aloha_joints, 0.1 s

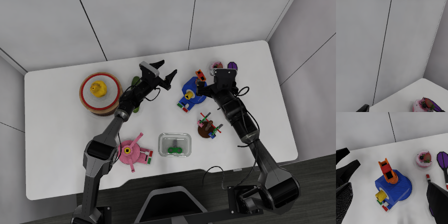R joints 20 89 -79 -13 40 32, 424 -202 293, 71 9 -70, -6 -98 -19, 89. L joints -27 137 -105 56 -30 -53, 555 -63 175, 62 -77 -18, -76 -64 13, 64. Camera 65 2 1257, 27 -3 -96, -13 -99 0
[-0.465, 2.387, -1.833, 0.970, -0.531, -0.932, 0.64, 0.351, 1.546, -1.373, -0.225, 0.698, 0.558, 0.89]

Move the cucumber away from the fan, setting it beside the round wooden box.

[-0.540, 2.318, -1.811, 0.756, 0.053, -0.741, 0.65, 0.351, 1.546, -1.373, -0.225, 0.698, 0.558, 0.90]
